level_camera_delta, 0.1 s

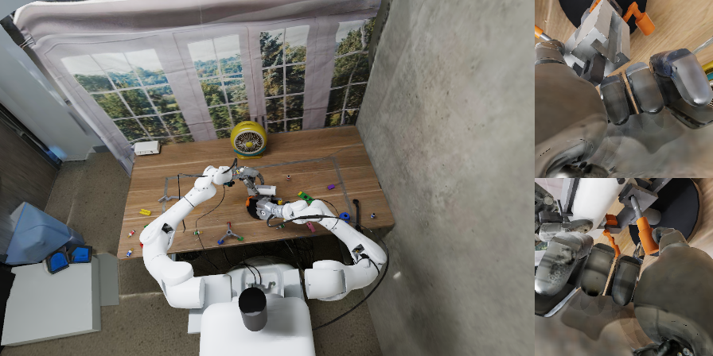R -17 1262 643, 6 70 71, 100 -2 -7, 15, tips -33 -153 235, -33 -177 236, -11 -149 138, 8 -150 135, 27 -154 126. L -57 1220 727, 29 90 -32, 25 26 93, 46, tips -56 140 234, -57 197 235, -27 152 133, -6 155 129, 17 164 122. Camera 1406, -1 84 55, 100 1 0

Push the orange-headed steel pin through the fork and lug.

R500501502500500500485t500500500 L500500500500500500454i500500500
